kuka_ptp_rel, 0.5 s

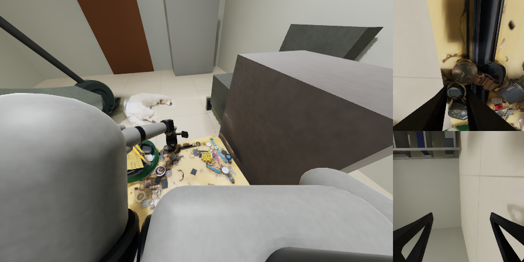R joints 34 37 17 -42 -88 -31 -86, -250 -452 -122, -99 -1 -11, 11 -1 -99, 89. L joints -42 33 -60 -74 -12 40 -56, 527 216 14, 0 1 -100, -97 -22 0, 27. Torso joints 188. Base. Camera 64 59 629, 70 -1 -71, 0 -100 1

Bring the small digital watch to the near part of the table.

L: PTP_REL {A1 -0.12, A2 0.44, A3 0.03, A4 -1.40, A5 0.31, A6 0.52, A7 0.00}
L: GRIP(21.1)
